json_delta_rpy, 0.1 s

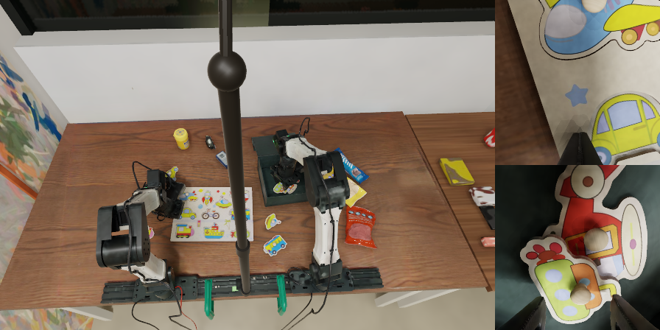R 363 -167 33, -4 3 -100, -81 -58 2, 39. L 274 241 20, 26 -16 -95, -32 -95 8, 0. Camera -199 1 997, 56 -3 -82, -5 -100 0

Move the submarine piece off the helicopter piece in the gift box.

{"right": {"position": {"x": 0.3, "y": -0.6, "z": -2.1}, "grip": 0.44}}
